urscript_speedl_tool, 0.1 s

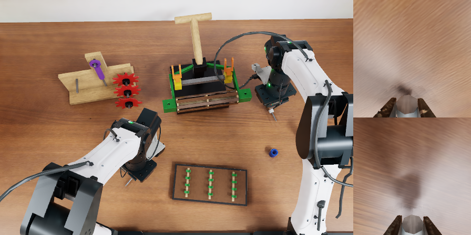R 277 851 380, 6 99 -14, 94 -1 34, 14. L -136 859 173, -12 98 -14, 78 0 -63, 14. Camera 881, -2 93 37, 100 2 0

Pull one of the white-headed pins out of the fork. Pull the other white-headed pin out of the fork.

speedl(in_tool([0.000, 0.000, 0.000, 0.00, 0.00, 0.00]), a=5) # right
rq_move(255) # right
speedl(in_tool([0.000, 0.000, 0.000, 0.00, 0.00, 0.00]), a=5) # left
rq_move(255) # left
